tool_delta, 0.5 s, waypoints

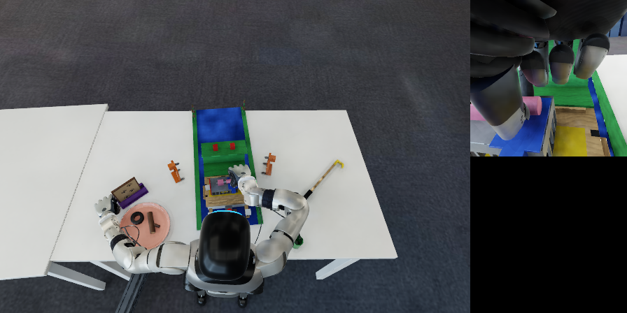R 6 1010 497, -25 97 -5, 18 -1 -98, 14, tips -10 -84 122, -12 -111 122, -1 -83 78, 13 -85 73, 29 -88 66. L -451 1105 431, 27 84 46, -63 -21 75, 19, tips 21 75 132, 19 106 130, 19 80 82, 32 83 74, 44 86 63. Camera 1119, 2 86 51, 100 -2 0

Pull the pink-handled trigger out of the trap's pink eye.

R508500498500500500486 L501498483504502502515t499495502i499505502
